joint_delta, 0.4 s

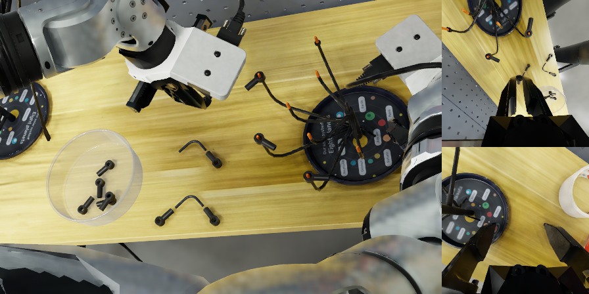R joints -44 -19 17 55 -3 24 28, 332 -162 16, 43 24 -87, 59 -80 7, 82. L joints -78 37 -83 18 -6 27 -61, 295 65 117, -1 -11 -99, -95 32 -3, 10. Camera -15 -215 697, 37 37 -85, 15 -93 -33

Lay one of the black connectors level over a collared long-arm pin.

R497502501507499508498501 L543487622521397564566494
